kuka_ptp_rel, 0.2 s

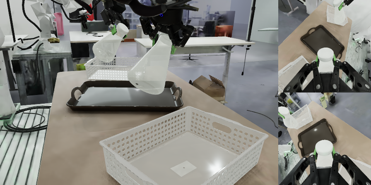R joints 9 3 11 -114 45 135 -54, 597 -100 227, 22 63 -75, 76 -59 -27, 48. L joints -1 -4 2 -118 -46 110 78, 540 260 228, 5 -68 -74, -85 -42 33, 48. Camera 343 -731 327, 26 91 -33, 96 -27 0

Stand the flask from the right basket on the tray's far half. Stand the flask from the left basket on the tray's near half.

R: PTP_REL {A1 0.89, A2 1.22, A3 1.48, A4 -0.36, A5 7.99, A6 3.24, A7 -8.83}
R: GRIP(7.9)
L: PTP_REL {A1 -0.87, A2 -1.35, A3 0.00, A4 -3.35, A5 -5.87, A6 0.10, A7 7.29}
L: GRIP(8.1)
